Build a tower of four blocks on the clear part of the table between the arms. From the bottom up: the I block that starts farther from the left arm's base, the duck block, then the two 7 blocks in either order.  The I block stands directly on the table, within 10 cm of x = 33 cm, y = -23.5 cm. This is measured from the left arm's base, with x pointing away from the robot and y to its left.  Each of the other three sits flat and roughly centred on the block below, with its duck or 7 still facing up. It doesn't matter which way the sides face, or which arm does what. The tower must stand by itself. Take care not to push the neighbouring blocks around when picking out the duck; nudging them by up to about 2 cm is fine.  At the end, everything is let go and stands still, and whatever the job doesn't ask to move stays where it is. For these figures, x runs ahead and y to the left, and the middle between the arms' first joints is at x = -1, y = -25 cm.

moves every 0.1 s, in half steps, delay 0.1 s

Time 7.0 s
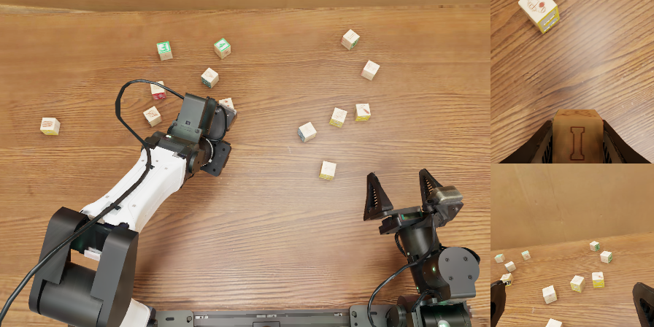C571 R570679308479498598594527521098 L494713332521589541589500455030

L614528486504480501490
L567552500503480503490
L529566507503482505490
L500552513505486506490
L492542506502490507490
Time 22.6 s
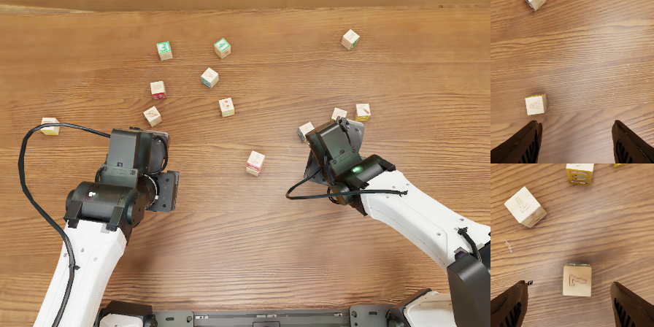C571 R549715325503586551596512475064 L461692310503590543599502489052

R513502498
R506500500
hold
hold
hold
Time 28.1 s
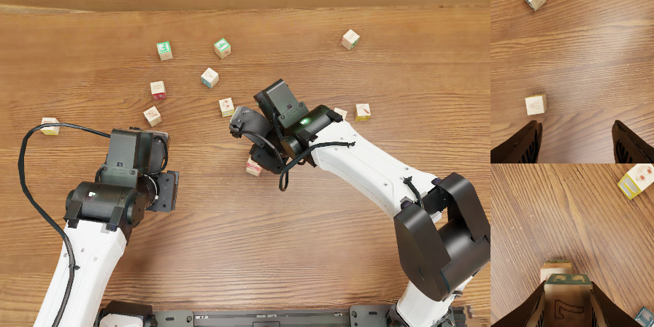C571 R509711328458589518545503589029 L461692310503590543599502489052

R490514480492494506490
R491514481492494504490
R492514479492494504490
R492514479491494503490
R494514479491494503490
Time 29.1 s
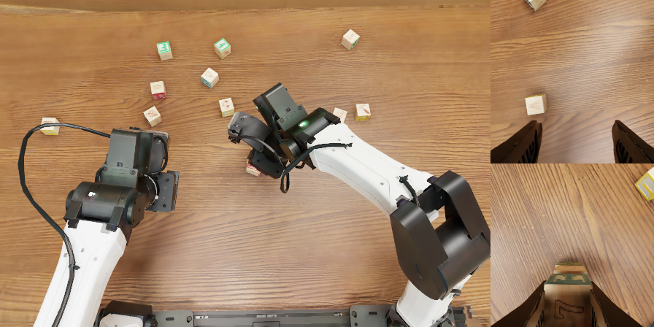C571 R507712326455589513542508590029 L461692310503590543599502489052

hold
R502504501
R502508501499500497490
R503508499499500497524
R502506501499500497524
R502500501501500498515
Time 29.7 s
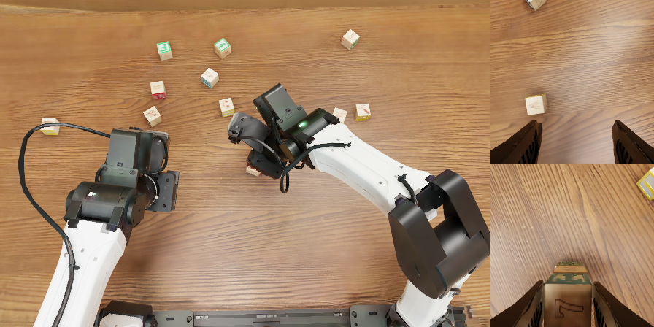C571 R507713326456589513542508590051 L461692310503590543599502489052

hold
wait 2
R498476506502502501500
R494452511506502502500
R495418517509502505500
R493386523512502508500
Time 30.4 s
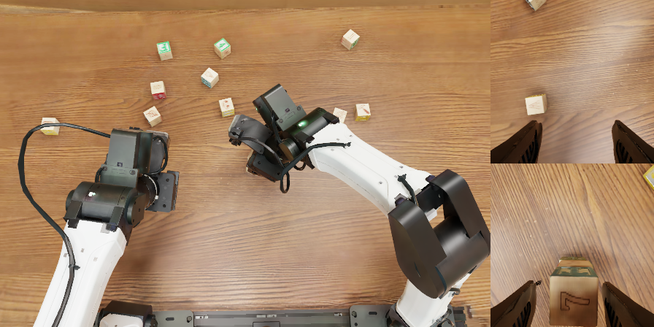C571 R508712324458590510542510590052 L461692310503590543599502489052

R528392538514520509500
R559408552516538509500
R599442571514560509508
R629474583511576506508
R636522581506582502508
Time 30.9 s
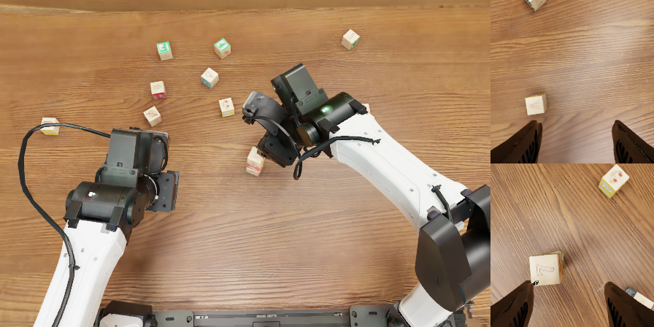C571 R519701334458587525560506580059 L461692310503590543599502489052

R632552573502582501505
R605560558502572501505
R584564547500562500500
R554556530496542499500
R536546518496528499500
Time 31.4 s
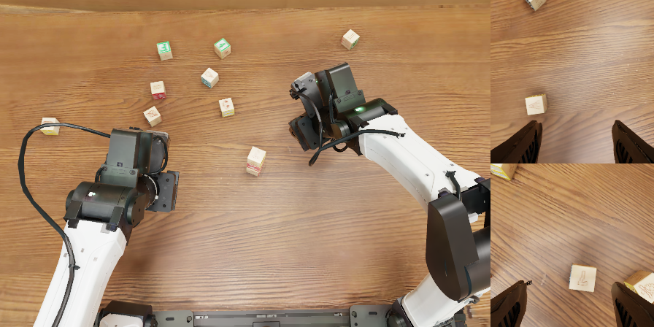C571 R535712346469586541585506552066 L461692310503590543599502489052

R525522514498518499500
R520508510501514498500
R520502509501512498500
R520502509501512498500
R518502508501512498500
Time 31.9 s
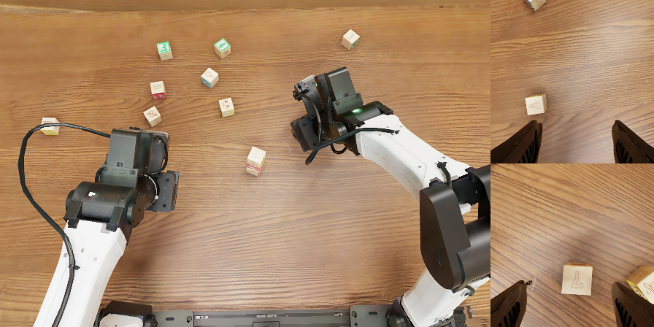C571 R536715346470586541587507549066 L461692310503590543599502489052

R518500508501512498500
R517500507503508499500
R511500506
R506502502
hold
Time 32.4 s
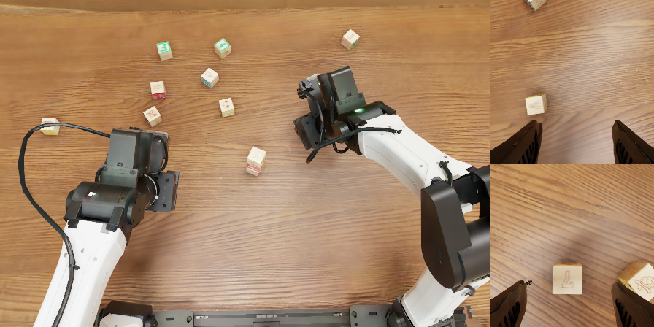C571 R538715347473586543589505545066 L461692310503590543599502489052

hold
hold
R497512501497500501500
R497526501496500501500
R495552503492500499500
R494574505489502501500
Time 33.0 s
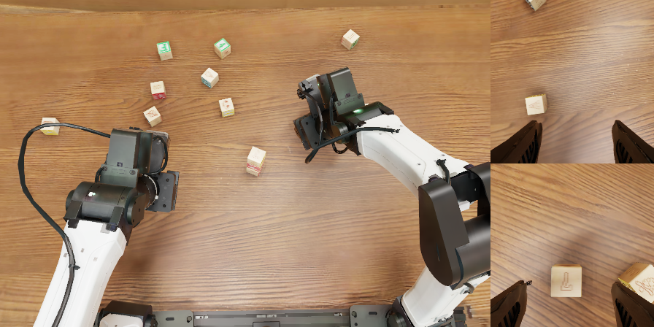C571 R538718348473587542589506545066 L461692310503590543599502489052

R495566503489502501500
R496550499491500501500
R496522501
R495506503
R496502501
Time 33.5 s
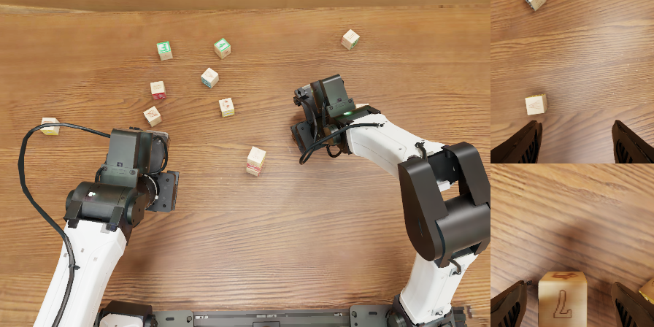C571 R538728348475589539590507543066 L461692310503590543599502489052

R496502501
R496502501
R496502501
R494502500
R494500500
R495498503
R497498503
R497498503
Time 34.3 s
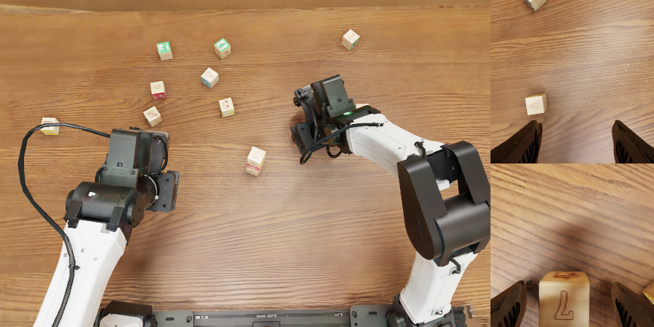C571 R538728348474589537590508544066 L461692310503590543599502489052

R499496504
R499496504
R499496504
R499496504503500499460
R499496504503500499460
R499496504503500499473
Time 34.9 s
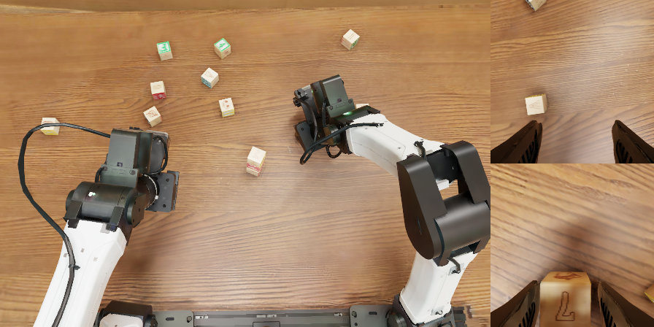C571 R538728348473589538589508544030 L461692310503590543599502489052

R499496502503500499488
R499496502503500499489
R499496502501500498489
hold
R497466510504500501490
R495438517510500503490
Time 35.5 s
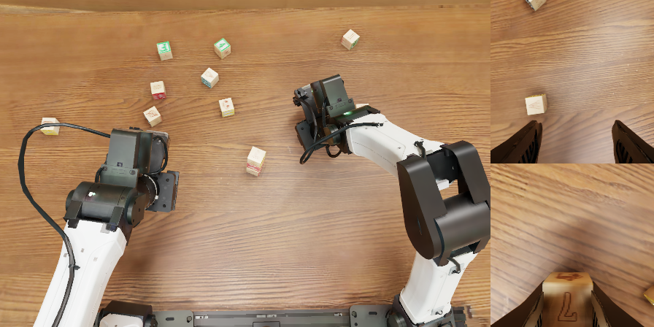C571 R538728348473589538589508544030 L461692310503590543599502489052

R488398511510492503490
R483364501510484503490
R450344480514460502490
R419344458515438505490
R387374427511420504490
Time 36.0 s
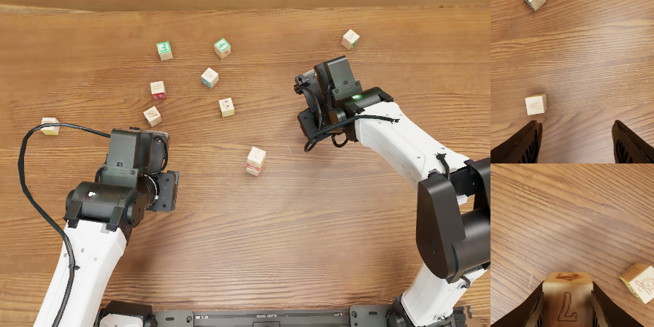C571 R534708345471589534584506554030 L461692310503590543599502489052

R371398411509414505490
R375442410505418504490
R384474415503426503490
R419510437501448503490
R447538454497468501490
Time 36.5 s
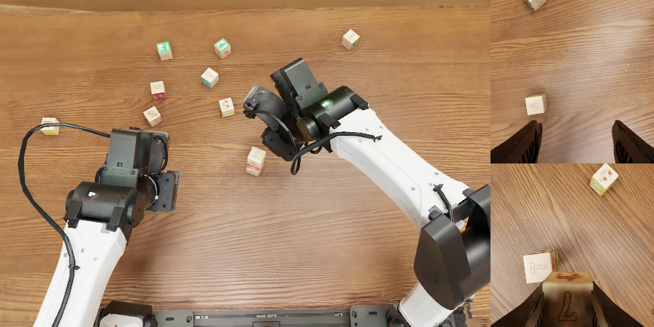C571 R511698329458589519549505587030 L461692310503590543599502489052

R475546473496484501490
R493554475490490497490
R497540476490492497490
R496526478492494499490
R496522478492494499490
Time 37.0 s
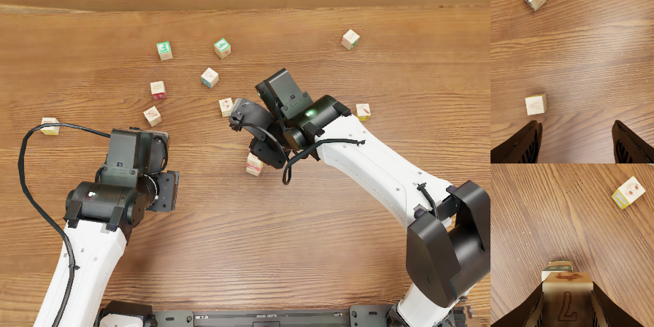C571 R508702328457588518545504589030 L461692310503590543599502489052

R496520478492494499490
R496520478492494499490
R496520478492494499490
R498518480494494500490
R500512487
R500506494
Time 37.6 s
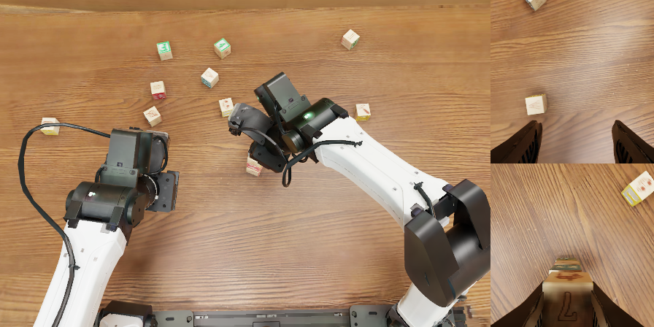C571 R508705326456589514543507590030 L461692310503590543599502489052

hold
hold
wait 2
R500504500
R500508500499502497490
R502506501499502497523
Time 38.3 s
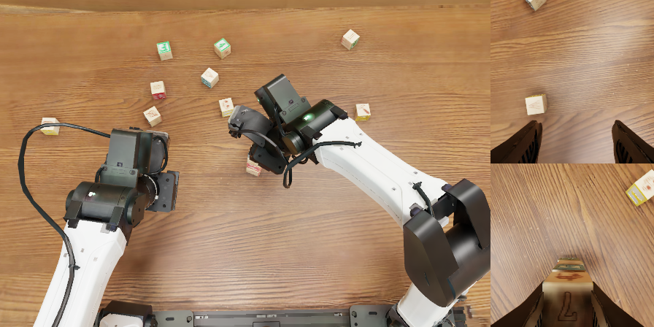C571 R508705325456589514542507590030 L461692310503590543599502489052

R502504501499502497523
R501500503499502497515
hold
hold
R501496503
